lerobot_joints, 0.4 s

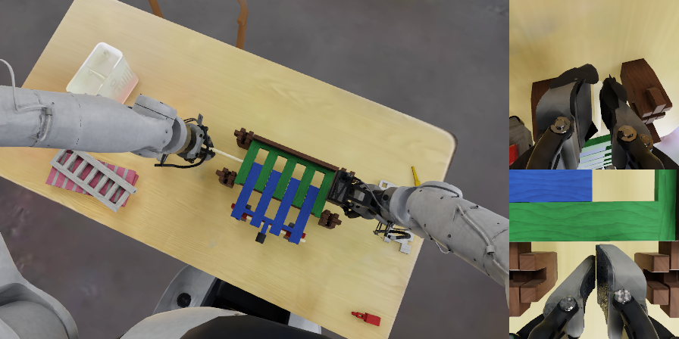R joints 21 -78 -78 -82 -9 -22 -26, 412 -84 62, 0 64 -76, 100 1 0, 0. L joints -19 -39 54 -103 -135 14 17, 401 253 71, 25 -23 -94, 97 0 25, 3. Camera 204 42 920, 22 9 -97, 39 -92 0
{"right_j1.pos": 20.9, "right_j2.pos": -78.5, "right_j3.pos": -78.3, "right_j4.pos": -82.0, "right_j5.pos": -8.6, "right_j6.pos": -22.5, "right_j7.pos": -26.4, "right_grip.pos": 0, "left_j1.pos": -19.0, "left_j2.pos": -39.2, "left_j3.pos": 53.9, "left_j4.pos": -102.6, "left_j5.pos": -135.5, "left_j6.pos": 13.8, "left_j7.pos": 17.1, "left_grip.pos": 2}

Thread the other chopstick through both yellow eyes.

{"right_j1.pos": 20.9, "right_j2.pos": -78.5, "right_j3.pos": -78.3, "right_j4.pos": -82.0, "right_j5.pos": -8.6, "right_j6.pos": -22.5, "right_j7.pos": -26.3, "right_grip.pos": 0, "left_j1.pos": -18.8, "left_j2.pos": -39.7, "left_j3.pos": 53.5, "left_j4.pos": -102.9, "left_j5.pos": -135.9, "left_j6.pos": 13.6, "left_j7.pos": 17.3, "left_grip.pos": 0}
